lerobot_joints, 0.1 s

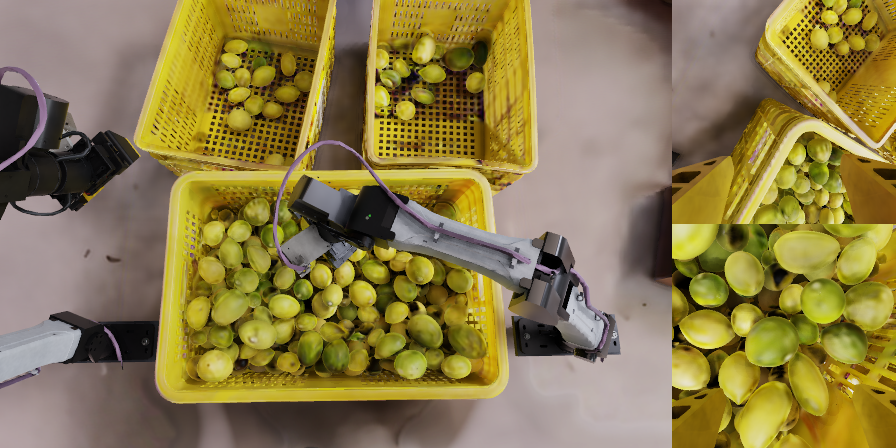R joints 67 135 124 -57 -7 -63, 199 42 282, 4 39 -92, 75 60 29, 83. L joints -22 79 86 -74 -1 -57, 277 361 429, 36 -13 -93, 52 -80 31, 69. Camera 43 10 1070, 22 -1 -98, -1 -100 1
{"right_j1.pos": 66.7, "right_j2.pos": 135.2, "right_j3.pos": 123.9, "right_j4.pos": -56.6, "right_j5.pos": -6.5, "right_j6.pos": -63.0, "right_grip.pos": 88, "left_j1.pos": -21.5, "left_j2.pos": 79.1, "left_j3.pos": 85.5, "left_j4.pos": -74.2, "left_j5.pos": -0.5, "left_j6.pos": -56.7, "left_grip.pos": 73}

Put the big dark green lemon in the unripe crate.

{"right_j1.pos": 67.1, "right_j2.pos": 135.5, "right_j3.pos": 123.4, "right_j4.pos": -58.4, "right_j5.pos": -7.3, "right_j6.pos": -63.2, "right_grip.pos": 89, "left_j1.pos": -21.0, "left_j2.pos": 80.0, "left_j3.pos": 85.2, "left_j4.pos": -73.9, "left_j5.pos": 0.3, "left_j6.pos": -56.5, "left_grip.pos": 73}
